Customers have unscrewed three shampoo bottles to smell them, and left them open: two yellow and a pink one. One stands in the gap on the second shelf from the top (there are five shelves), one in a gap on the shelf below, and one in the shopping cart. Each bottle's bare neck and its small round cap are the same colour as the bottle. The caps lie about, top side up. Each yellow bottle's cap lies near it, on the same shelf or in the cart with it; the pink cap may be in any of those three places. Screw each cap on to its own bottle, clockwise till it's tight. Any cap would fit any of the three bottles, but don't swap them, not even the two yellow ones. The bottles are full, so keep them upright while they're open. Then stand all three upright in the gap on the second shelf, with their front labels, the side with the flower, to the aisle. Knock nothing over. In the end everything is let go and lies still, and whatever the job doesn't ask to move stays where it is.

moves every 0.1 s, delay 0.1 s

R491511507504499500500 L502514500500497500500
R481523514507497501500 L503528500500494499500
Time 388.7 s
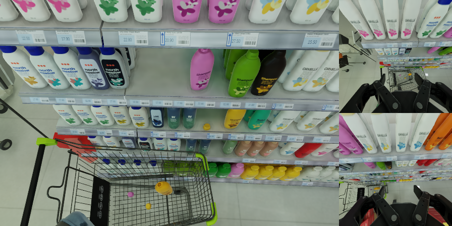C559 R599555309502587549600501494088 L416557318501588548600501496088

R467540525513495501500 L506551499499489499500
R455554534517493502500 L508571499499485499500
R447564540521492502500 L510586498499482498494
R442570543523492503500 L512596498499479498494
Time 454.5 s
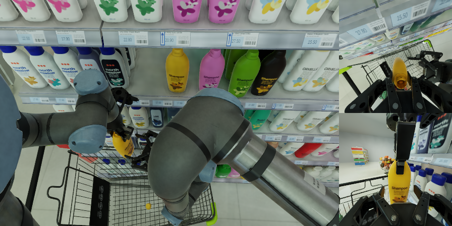C559 R458687332408517536536496593087 L454677334500600499594499465044

L531504487
L521502490
R499500501500500500460 L512501494
R499500501500500500460 L506501497
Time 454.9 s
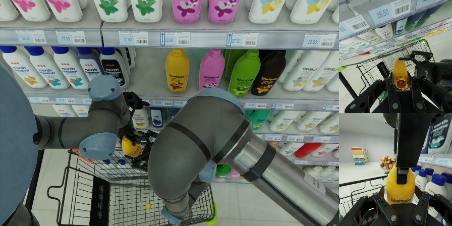C559 R458687332408517536536496593087 L462679331500600499594499465044

R500500501500500500460 L503501498
hold
R499500499500500500460 L502500500
R499500499500500500460 L502500499
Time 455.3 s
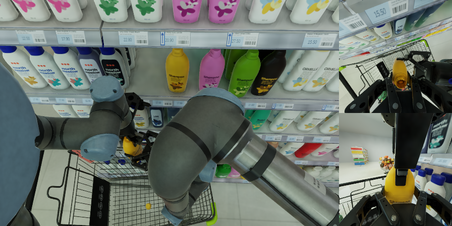C559 R458687332409517537537496593080 L463679330500600499594500466044

R499500499500500500460
hold
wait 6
L502500499499501500522
L502501499499501500522
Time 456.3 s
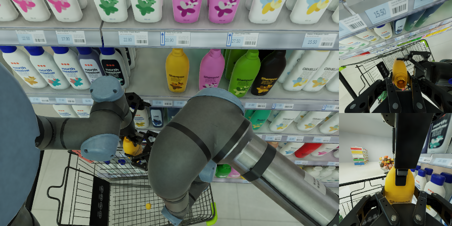C559 R458687332409517537537496593080 L463679330500600499594500466044

L501500499499501500522
L501500499499500500522
L500484500499500500517
L500467500
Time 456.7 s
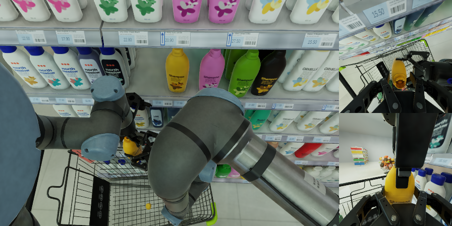C559 R458687332409517537537496593079 L463679330500600498594499465065

L500446500
L500430500
L500429500
L500434500
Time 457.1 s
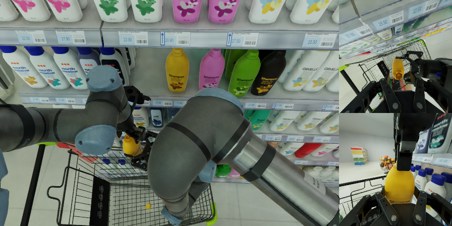C559 R458687332409517537537496593079 L463668330500600498594499465066

R514500504500504500490 L499452500
R528500508501509500490 L499468500
R549500515501515499490 L499498495501513497500
R566501520502520499490 L499523491502525495500
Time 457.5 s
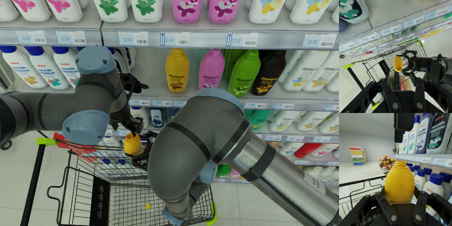C559 R459686332409517538538496592079 L463656330500600498594499465066

R576502523502523498490 L499552484504544492500
R581502523502524498490 L498574478505559490500
R572502521501522498490 L498588473505569488500
R563502518501519499490 L498596470506576487500
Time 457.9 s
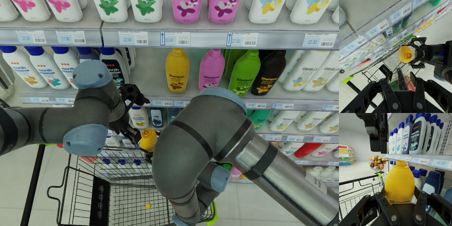C559 R476686338418517555555494584079 L463666327505600499578495438066

R544502512501513499490 L498600468506579486494
R529502508500509499490 L498602467506581486494
R517502504500505499490 L498604467506582485492
R509503502 L498606466506584485490
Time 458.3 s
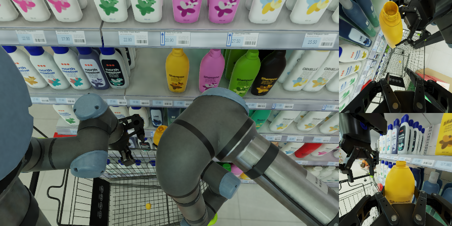C559 R488686341425517565564493576079 L463688321515599497527493404063

R506503501 L498609465506586485500
R504503501 L498611464506587484500
R503502500 L498613464507588484500
R501502500 L497614463507590483500
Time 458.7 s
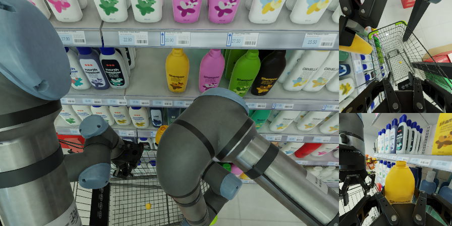C559 R489686342427517566566493575079 L462711314522597489463498407056

L497616465506590483500
L497617466506591483500
L497620471505574486500
L498621475504557489500
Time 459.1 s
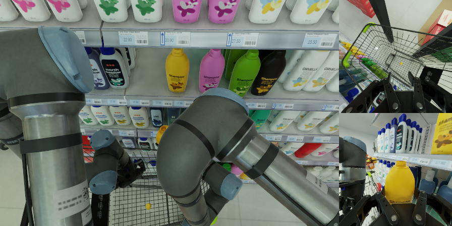C559 R490687342427517566566493575079 L462736307522595479414509450056

L499621481503538493500
L499618487501522496500
L500615491501511498500
L500613494500505499500
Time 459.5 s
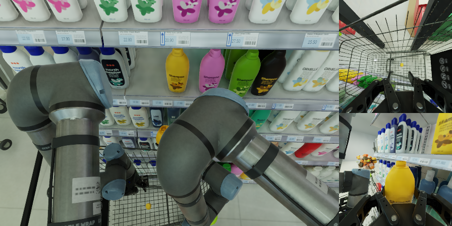C559 R490687342427517566566493575079 L462761302520594473403516485056

L500612496
L500612497
L500609498
L500607497
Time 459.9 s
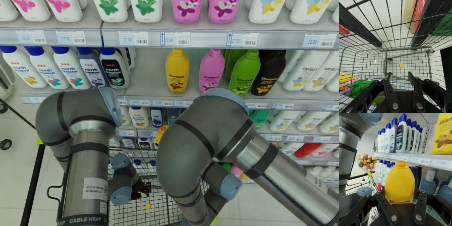C559 R489687342427517566566493575079 L462792302520594473402517489056

L500592497
L500577497
L500553498
L500533498
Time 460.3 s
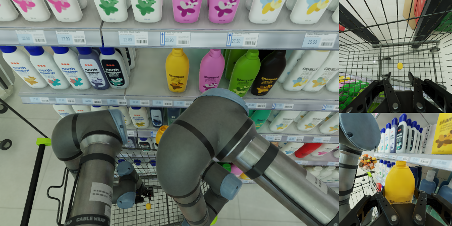C559 R489687341427517566566493575079 L462815301520594473402517489056

L499518499
L499509499
L499504499
L499502499
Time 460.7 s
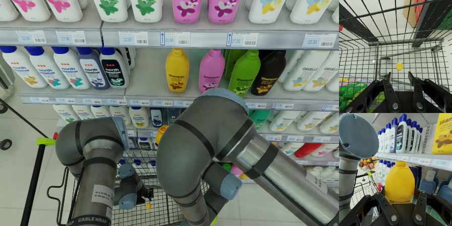C559 R489687341427517566566493575079 L462821301520594473402517489056

hold
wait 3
L502511495
L503522490
L504528487500500500495
